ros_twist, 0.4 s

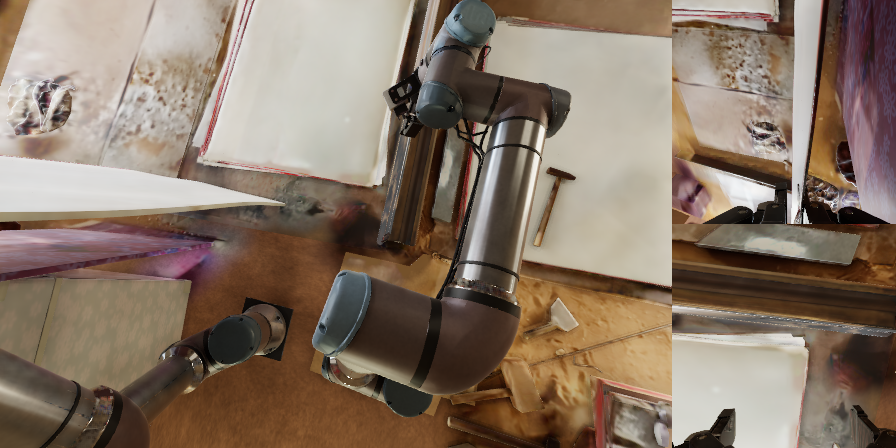R 642 -80 388, -3 25 -97, -99 -11 0, 88. L 190 641 877, 26 61 -75, -95 1 -32, 10. Camera 213 -87 1136, 16 15 -98, 23 -97 -11

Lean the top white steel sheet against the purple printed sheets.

right_twist: {linear: {x: 0.000, y: 0.000, z: 0.000}, angular: {x: 0.00, y: 0.00, z: 0.00}}
right_gripper: {position: 0.088}
left_twist: {linear: {x: -0.049, y: -0.015, z: 0.003}, angular: {x: 0.01, y: 0.05, z: 0.06}}
left_gripper: {position: 0.000}
